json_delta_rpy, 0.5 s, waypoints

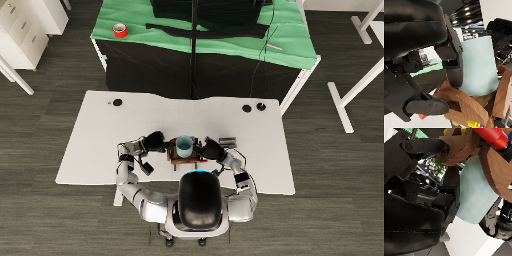R 317 -30 160, 68 38 -63, -6 88 47, 25, tips 3 66 131, 1 100 126, -44 44 62. L 305 124 159, 30 -44 -85, -6 88 -48, 24, tips 17 -65 130, 16 -94 132, -33 -36 59. Camera -133 37 1129, 50 -3 -87, -1 -100 2

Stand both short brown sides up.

{"right": {"position": {"x": -0.2, "y": 0.2, "z": 0.2}, "rotation": {"roll": 0.6, "pitch": 0.0, "yaw": 0.0}, "grip": 0.00, "thumb": {"thumb_x": 1.0, "thumb_y": 7.0, "thumb_z": -1.9}, "index": {"index_x": 1.3, "index_y": -5.8, "index_z": -1.7}}, "left": {"position": {"x": -0.4, "y": -0.2, "z": -0.3}, "rotation": {"roll": 0.0, "pitch": 0.0, "yaw": -0.1}, "grip": 0.00, "thumb": {"thumb_x": 1.2, "thumb_y": -7.1, "thumb_z": -2.2}, "index": {"index_x": 1.2, "index_y": 6.0, "index_z": -2.0}, "middle": {"middle_x": 0.0, "middle_y": 0.0, "middle_z": -0.1}}}
